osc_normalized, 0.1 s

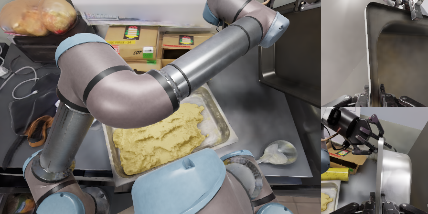R 375 -432 532, 64 7 -77, 25 -96 12, 11. L 536 -421 504, -17 -96 -23, -59 28 -75, 19. Camera 81 2 769, 43 4 -90, 4 -100 -3

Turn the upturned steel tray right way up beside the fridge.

[-0.027, 0.006, -0.012, 0.053, 0.015, -0.037, 1.00, -0.027, -0.014, -0.003, 0.040, -0.011, -0.028, 0.99]
